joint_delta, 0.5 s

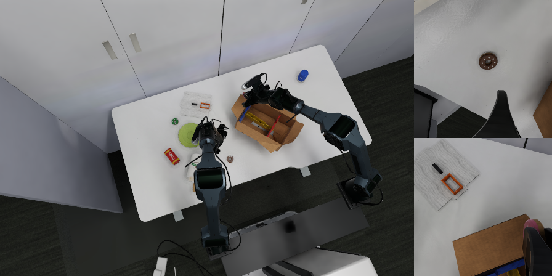R joints 27 132 -102 -3 26 10, 523 -30 209, 53 27 -80, 36 -93 -7, 9. L joints -15 119 -76 -20 51 -49, 359 150 160, -7 -28 -96, 74 -66 14, 53. Camera 48 321 1455, 26 -9 -96, -32 -95 0

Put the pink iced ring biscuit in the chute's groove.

R487520450545642392496 L449583510514444466501
